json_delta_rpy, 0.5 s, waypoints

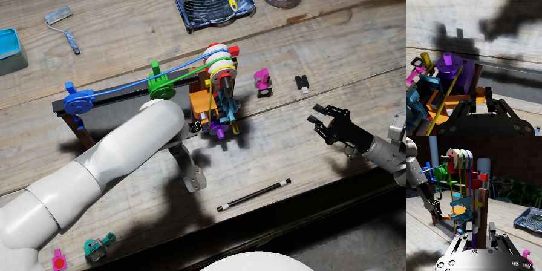R 396 -333 288, 73 66 16, 67 -75 0, 25. L 484 -52 190, 25 -28 -93, 4 96 -28, 14. Camera 119 34 1067, 37 -12 -92, -31 -95 0

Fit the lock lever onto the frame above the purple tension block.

{"right": {"position": {"x": 0.0, "y": 0.1, "z": -0.1}, "rotation": {"roll": -0.2, "pitch": 0.7, "yaw": -0.4}, "grip": 0.36}, "left": {"position": {"x": 1.8, "y": -4.6, "z": -15.5}, "rotation": {"roll": -20.3, "pitch": 1.2, "yaw": 0.3}, "grip": 0.00}}
